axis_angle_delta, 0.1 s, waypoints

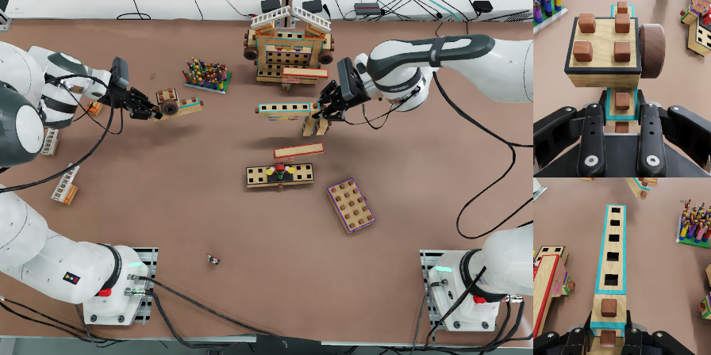R 486 -87 146, -6 75 -66, 100 8 0, 32. L 483 423 135, -2 -70 -71, -88 -33 35, 32. Camera -49 58 1044, 33 1 -95, 1 -100 -1

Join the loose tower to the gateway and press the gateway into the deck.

right position: 0.0 -1.0 -0.3; rotation: -0.99 0.14 0.05 1.0; gripper: 0.0
left position: -0.3 -3.7 2.0; rotation: 0.05 0.69 0.72 29.4; gripper: 0.0
